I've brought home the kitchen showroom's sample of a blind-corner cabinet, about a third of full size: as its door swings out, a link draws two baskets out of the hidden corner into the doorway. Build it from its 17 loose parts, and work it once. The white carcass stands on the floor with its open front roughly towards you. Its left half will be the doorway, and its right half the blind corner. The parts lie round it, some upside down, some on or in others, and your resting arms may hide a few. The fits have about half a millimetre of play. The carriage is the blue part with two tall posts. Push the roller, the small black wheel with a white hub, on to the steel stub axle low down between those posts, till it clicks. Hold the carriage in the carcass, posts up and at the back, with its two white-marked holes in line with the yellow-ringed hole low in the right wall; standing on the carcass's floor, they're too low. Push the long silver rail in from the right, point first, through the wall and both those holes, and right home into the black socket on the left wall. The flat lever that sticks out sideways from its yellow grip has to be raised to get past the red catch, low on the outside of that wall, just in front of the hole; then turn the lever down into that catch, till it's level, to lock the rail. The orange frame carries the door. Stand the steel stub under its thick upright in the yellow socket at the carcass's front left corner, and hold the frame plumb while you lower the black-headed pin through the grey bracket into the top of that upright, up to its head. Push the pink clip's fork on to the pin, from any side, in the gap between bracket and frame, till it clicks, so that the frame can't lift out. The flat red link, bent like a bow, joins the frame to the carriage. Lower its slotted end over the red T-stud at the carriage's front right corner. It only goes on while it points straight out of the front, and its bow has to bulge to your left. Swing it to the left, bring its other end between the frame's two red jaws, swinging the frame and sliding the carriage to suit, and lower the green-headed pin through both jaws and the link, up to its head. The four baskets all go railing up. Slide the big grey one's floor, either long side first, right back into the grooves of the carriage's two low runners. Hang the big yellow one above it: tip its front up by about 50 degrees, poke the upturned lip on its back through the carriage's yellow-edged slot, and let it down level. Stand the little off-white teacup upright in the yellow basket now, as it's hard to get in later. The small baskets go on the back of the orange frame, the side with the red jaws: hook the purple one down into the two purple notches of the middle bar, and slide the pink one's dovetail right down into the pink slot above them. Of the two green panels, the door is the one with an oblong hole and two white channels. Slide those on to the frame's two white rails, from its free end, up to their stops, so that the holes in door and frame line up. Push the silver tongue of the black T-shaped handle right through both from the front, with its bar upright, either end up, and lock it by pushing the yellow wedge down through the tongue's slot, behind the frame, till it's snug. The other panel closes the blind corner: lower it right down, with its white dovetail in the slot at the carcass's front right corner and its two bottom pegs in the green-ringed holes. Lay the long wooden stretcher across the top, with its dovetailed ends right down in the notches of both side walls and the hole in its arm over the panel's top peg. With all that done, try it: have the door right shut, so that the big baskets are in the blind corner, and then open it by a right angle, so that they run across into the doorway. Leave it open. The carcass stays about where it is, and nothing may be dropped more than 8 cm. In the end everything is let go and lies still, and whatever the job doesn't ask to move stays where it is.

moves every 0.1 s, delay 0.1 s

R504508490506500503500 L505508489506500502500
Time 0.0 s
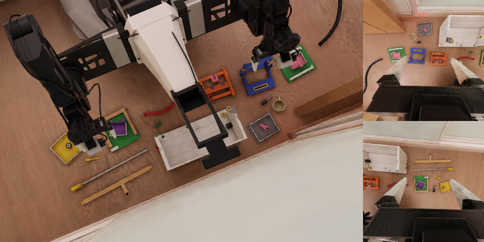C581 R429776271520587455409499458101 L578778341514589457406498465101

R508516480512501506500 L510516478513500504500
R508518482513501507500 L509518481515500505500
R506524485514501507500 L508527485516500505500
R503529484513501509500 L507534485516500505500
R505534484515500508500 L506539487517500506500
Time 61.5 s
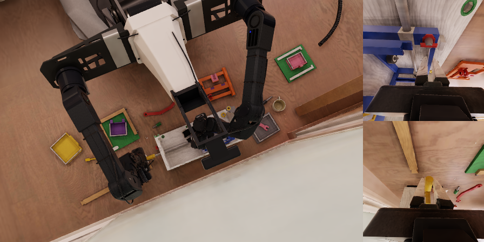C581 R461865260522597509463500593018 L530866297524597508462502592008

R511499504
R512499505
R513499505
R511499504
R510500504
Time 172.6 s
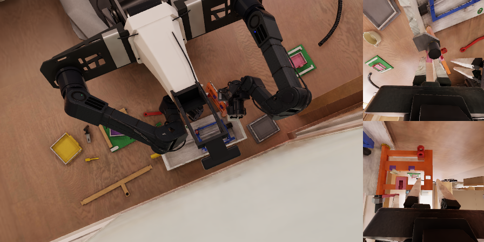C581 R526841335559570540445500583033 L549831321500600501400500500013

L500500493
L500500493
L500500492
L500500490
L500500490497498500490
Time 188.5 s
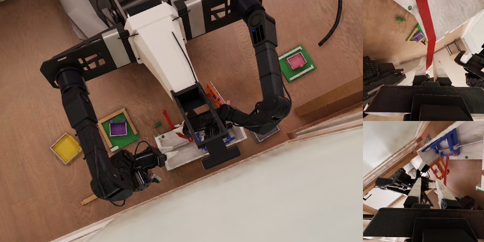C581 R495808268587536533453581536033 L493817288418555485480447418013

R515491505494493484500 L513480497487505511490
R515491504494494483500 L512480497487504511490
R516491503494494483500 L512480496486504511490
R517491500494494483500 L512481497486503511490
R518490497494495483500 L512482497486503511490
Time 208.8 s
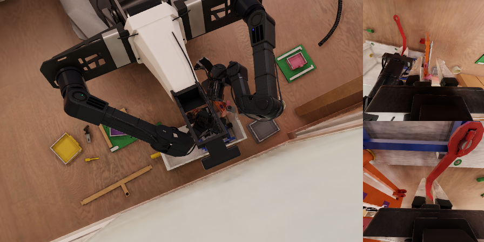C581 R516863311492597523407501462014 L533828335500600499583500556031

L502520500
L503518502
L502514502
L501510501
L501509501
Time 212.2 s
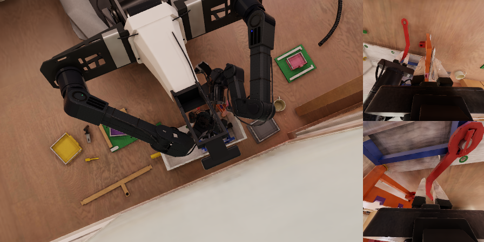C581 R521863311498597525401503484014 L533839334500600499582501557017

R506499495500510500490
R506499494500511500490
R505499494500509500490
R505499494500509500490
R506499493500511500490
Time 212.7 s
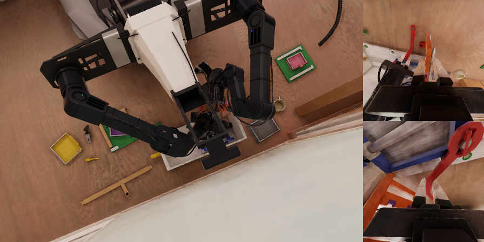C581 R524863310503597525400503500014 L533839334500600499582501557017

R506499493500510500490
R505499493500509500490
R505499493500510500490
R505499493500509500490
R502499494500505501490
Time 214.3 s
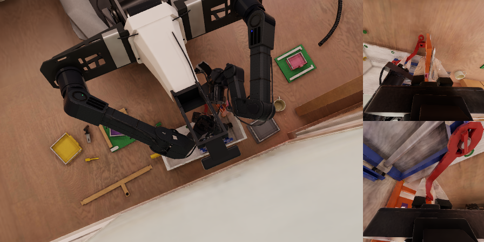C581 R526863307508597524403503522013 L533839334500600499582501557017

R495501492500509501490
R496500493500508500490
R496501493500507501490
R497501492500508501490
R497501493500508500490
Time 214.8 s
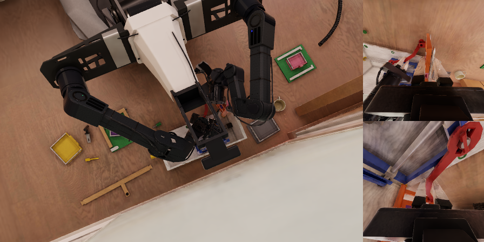C581 R525863304511597523406502535013 L533839334500600499582501557017

R497500496500504500490
R497501498
R498501499
R498501499
R498501499
R498501499
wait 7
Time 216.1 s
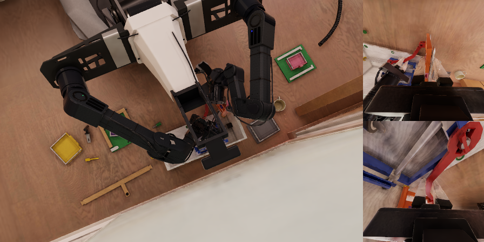C581 R524863303512597522408502540014 L533839334500600499582501557017

R500499500
R501499500
R501499501500500500514
R502499501
R502499500
R504497501500500499490
R504497501500500499489
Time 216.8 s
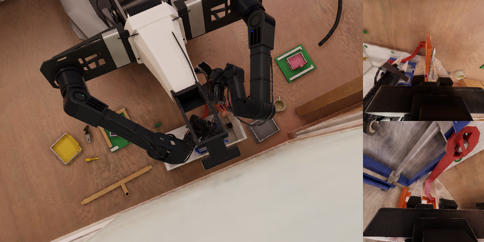C581 R524863302511597522408502540024 L533839334500600499582501557017

R504497502500500499493
R503498502
R503498501
R502499500
hold
hold
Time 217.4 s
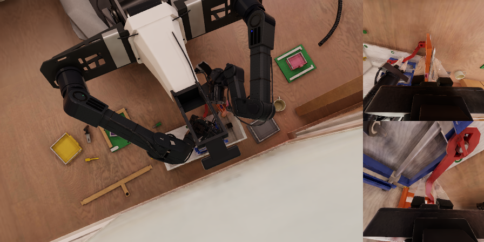C581 R524863302511597522408502540016 L533839334500600499582501557017

R501499501500500500507
R500500501500500500507
R500500501500500500505
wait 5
R499490498
R497480496
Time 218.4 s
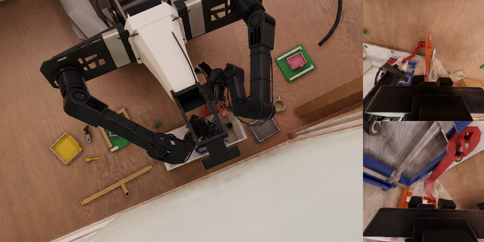C581 R523863302511597522408501540023 L533839334500600499582501557017

R498473493
R501470488
R502481490
R502491493
R501498496
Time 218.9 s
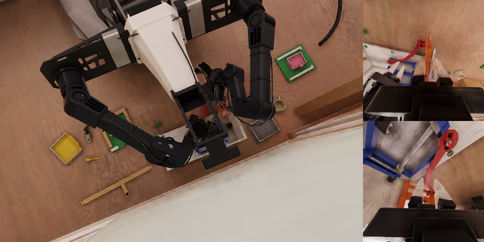C581 R523854301511597522408501540023 L533839334500600499582501557017

R500499498
hold
R500500498
hold
R500501499499492498500
R499501500498485496500
R500501501498482495500
R500501501498481496500
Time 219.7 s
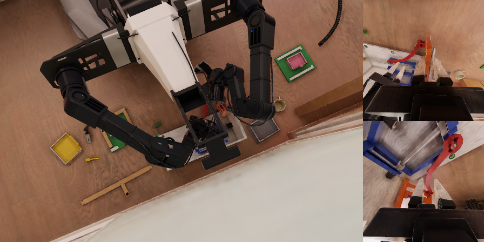C581 R523853301512597522404505527023 L533839334500600499582501557017

R501501499498482496500
R501502500498482496500
R501502500498482496500
R501502501498481495500
R502502500498482495500
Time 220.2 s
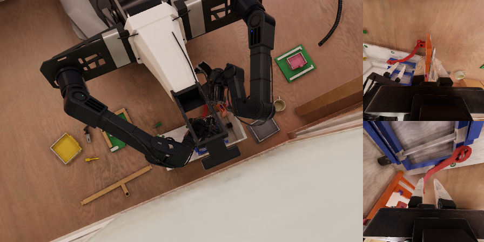C581 R523854301511597523401513493023 L533839334500600499582501557017

R501502499498482495500
R501502499498482495500
R501502499498482495500
R501502499497482496500
R501503500497482496500
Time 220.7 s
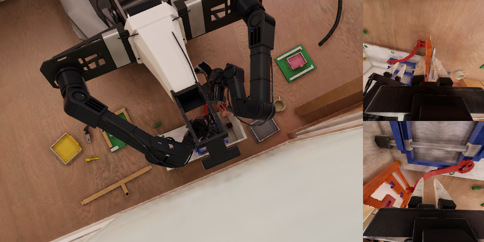C581 R523854301511597523410520460023 L533839334500600499582501557017

R502502500498482495500
R502502500498482495500
R501502499498482496500
R501503499498482496500
R500503500498482496500
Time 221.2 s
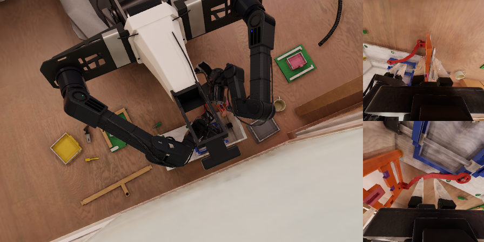C581 R523855301511597523430524433023 L533839334500600499582501557017

R500503501498482496500
R499503501498481496500
R499503501498481496500
R499503501498482496500
R499503501498482496500
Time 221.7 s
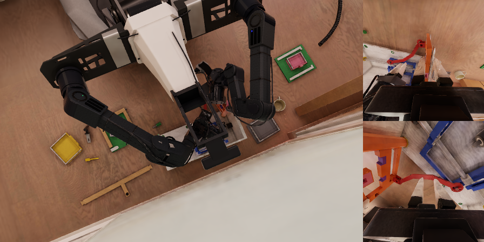C581 R523855301511597523458525413023 L533839334500600499582501557017

R500503501498482496505
R500503501498481496505
R500503501498481496500
R499503502498482496500
R499503502498482496500
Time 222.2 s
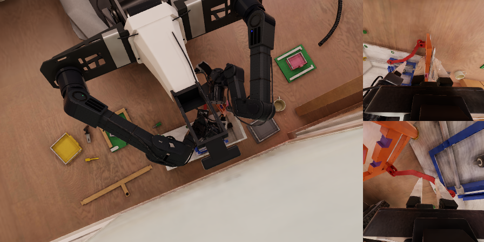C581 R523856302511597523491524403027 L533839334500600499582501557017

R499503502498481496500
R499504501498481496500
R499504501498481496500
R499503501498482496500
R499503501498482496500
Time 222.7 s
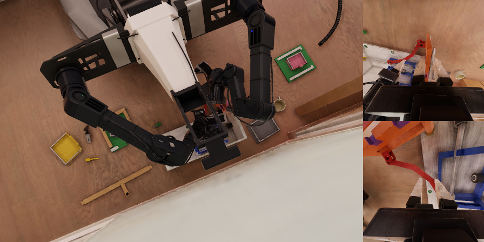C581 R523857302511597523525519405027 L533839334500600499582501557017

R499503501499481496500
R500503501499482496500
R500503501498482496500
R499503502498481495500
R499503502498481495500
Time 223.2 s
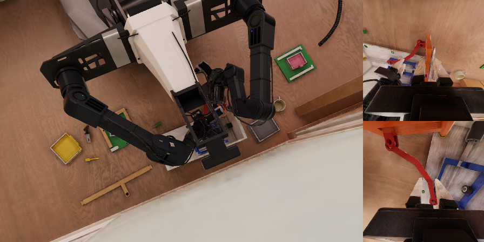C581 R523857302511597523556513418027 L533839334500600499582501557017

R499503501498482496500
R499503501498482496500
R499503502498481496500
R499503502498482496500
R500503501499482496500
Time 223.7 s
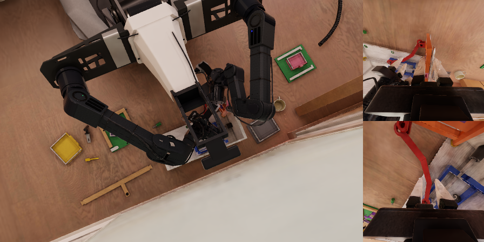C581 R523858303511597523581505441027 L533839334500600499582501557017

R500503501499481496500
R500503501498481496500
R499506502499489498500
R500508503500496499500
R500509503
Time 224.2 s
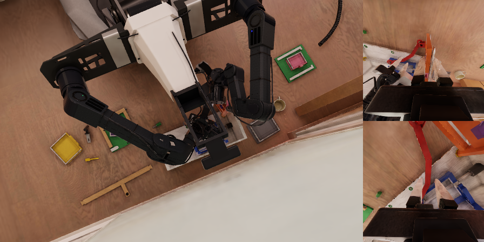C581 R524859303511597523593498464027 L533839334500600499582501557017

R500510503
R500509503500498500500
R499506502
R499503502
R499502501500499500472
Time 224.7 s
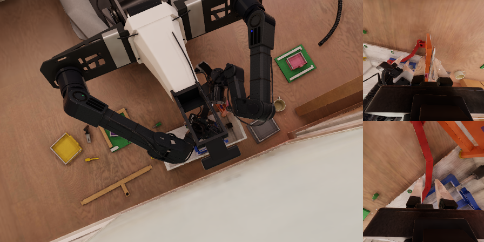C581 R524862303510597523594498465027 L534839334500600499582500557017

R500501501500499500472
R499501501500500500485
R500501501500500500487
R499501501500500500487
R499501501500500500487
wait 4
R501501499500502500490
R502501498501504501490
R502501499501503501490
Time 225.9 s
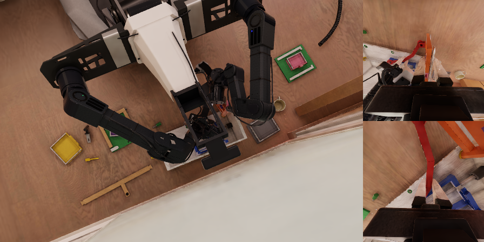C581 R524862303510597523594498465014 L534839334500600499582500557017

hold
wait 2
R500500500
R500499499
R500499499500500500514
hold
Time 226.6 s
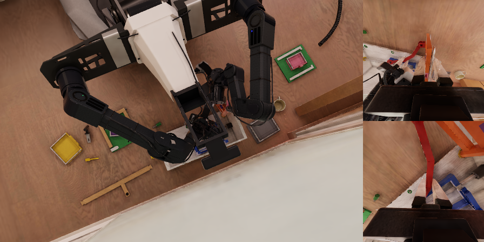C581 R524862303510597523593499463015 L534839334500600499582500557017

hold
R500499500500500500490
R500499500500500500489
R501499499500500500493
hold
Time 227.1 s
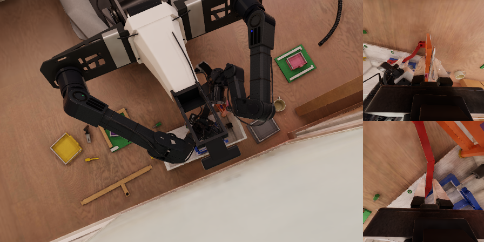C581 R524862303510597523593499463016 L534839334500600499582500557017

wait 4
R500500500500500500507
R500499500500500499507
R500500500500500500505
hold
hold
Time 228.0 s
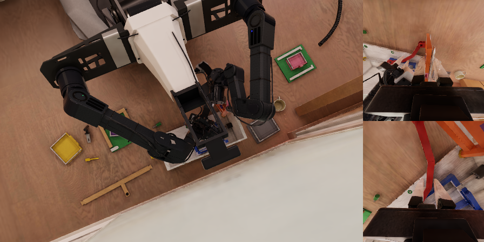C581 R524862303510597523593499463022 L534839334500600499582500557017

hold
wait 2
R499490498
R498480496
R498474492
R501470490
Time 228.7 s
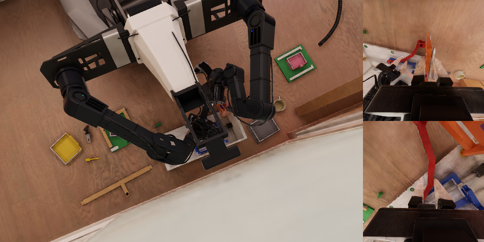C581 R522859303509597524593501464022 L534839334500600499582500557017

R502481492
R502491495
R500498498
hold
hold
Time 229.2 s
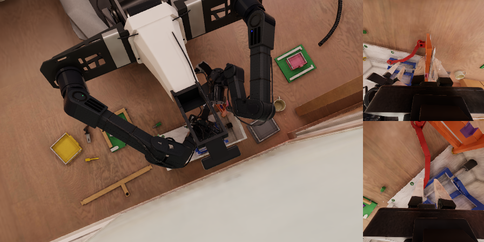C581 R523853301510597524593500463022 L534839334500600499582500557017

hold
hold
R501508502500499500508
R502515503500498500508
R502517505500497500505
R499517507
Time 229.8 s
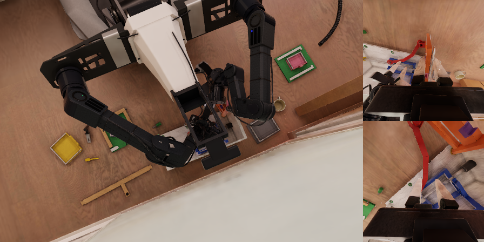C581 R524855301510597523593498464030 L534839334500600499582500557017

R499514506
R500509505
R499508504
R500508503
R499509503
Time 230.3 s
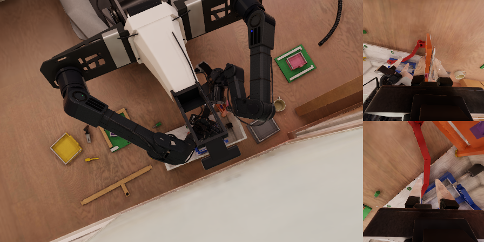C581 R524860302510597523594499465030 L534839334500600499582500557017

R499509503
R499508504501498500500
R499505503
R499503502
R499501501500499500469
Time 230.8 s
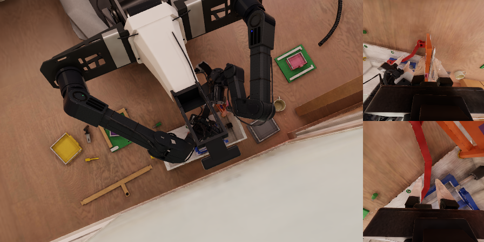C581 R525862303509597524594499466030 L534839334500600499582500557017

R500501501500499500469
R500501501500499500482
R499501501500499500486
R499501501500499500486
R499501501500500500486
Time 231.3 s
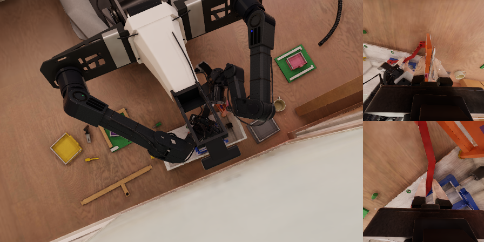C581 R524862303509597524594499466014 L534839334500600499582500557017

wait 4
R500500500
R499499500
R500499500500500500514
R500499500
hold
R499499500500500500490
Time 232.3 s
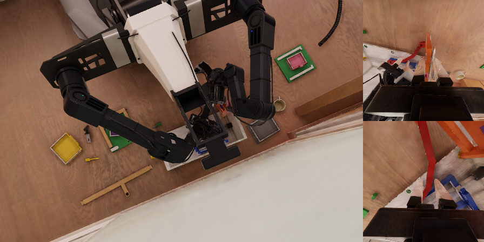C581 R524862303510597523594499466026 L534839334500600499582500557017

R499499500500500500489
R500499499500500500493
hold
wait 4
R500499500500500500507
R500500500500500500507
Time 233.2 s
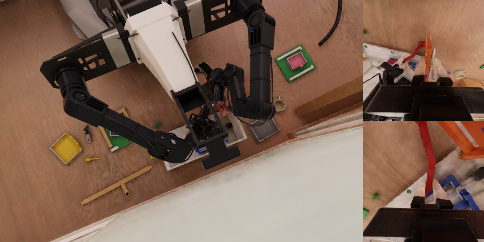C581 R524862304509597524594499467017 L534839334500600499582500557017

hold
hold
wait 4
R499490497
R498480495
R499474492
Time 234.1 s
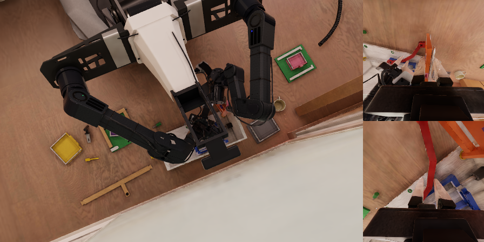C581 R523861303508597524594500467022 L534839334500600499582500557017

R501471491
R501481494
R501492496
hold
hold
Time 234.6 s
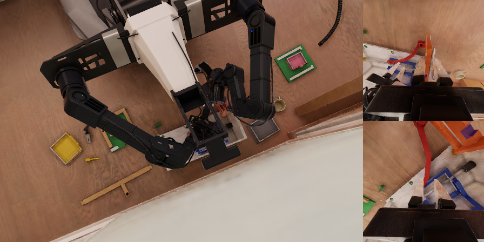C581 R523853300509597524594499467022 L534839334500600499582500557017

hold
R500509503500501501508
R501516505500501501508
R501518507500501500505
R498517507
R499514505
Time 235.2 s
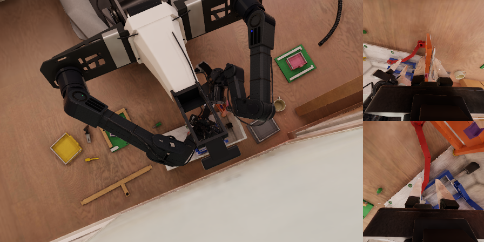C581 R524856302509597523594499465030 L534839334500600499582500557017

R500510504
R500508503
R500508503
R500509503
R499510504
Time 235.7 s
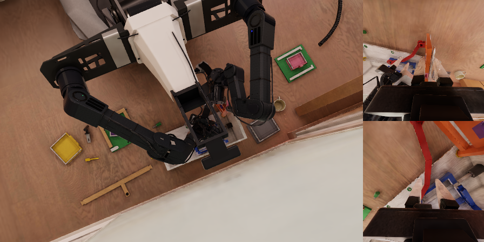C581 R524860302510597523594499465030 L534839334500600499582500557017

R499508504
R499505503
R499503502
R499502501501499501469
R499502501501499501469
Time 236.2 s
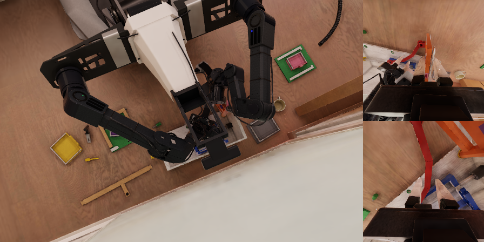C581 R524862303510597523594499465024 L534839334500600499582500557017

R500501500500500500482
R500501501500500500486
R500501500500501500486
R500501500500501500486
hold
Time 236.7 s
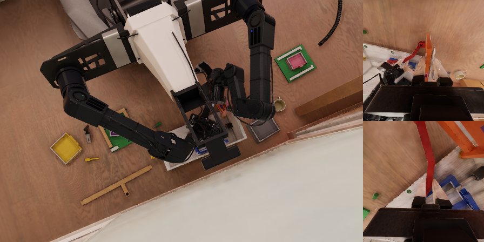C581 R524862303509597524594500466014 L534839334500600499582500557017

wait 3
R500500500
R500499499
R500499499500500500514
hold
hold
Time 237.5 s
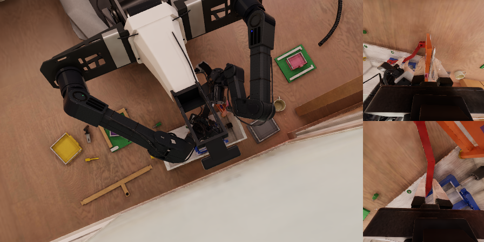C581 R524862303509597523594499465020 L534839334500600499582500557017

R500499500500500500490
R500499500500500500489
R500499500500500500493
hold
hold
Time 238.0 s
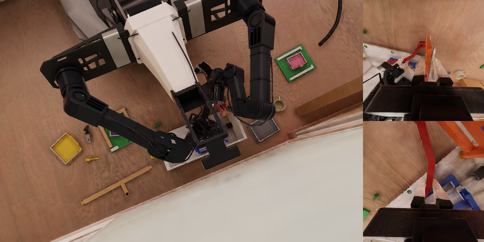C581 R524862304509597523594499465016 L534839334500600499582500557017

hold
hold
hold
R500500500500500500507
R500500500500500500507
R500500500500500500505
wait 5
R499490498
R498480495
